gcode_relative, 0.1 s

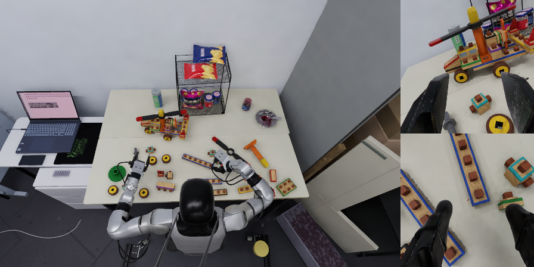R 312 -103 102, 39 52 -76, 78 -62 -2, 49. L 332 277 173, 98 -20 -3, -20 -93 -31, 49. Camera -157 8 1169, 53 -2 -85, -1 -100 2

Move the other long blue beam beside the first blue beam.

T1 G91 G1 X4.1 Y5.2 Z-4.5 A0.7 B0.2 C1.0 S50.1
T2 G91 G1 X0.0 Y0.0 Z0.0 A0.0 B0.0 C0.0 S50.4
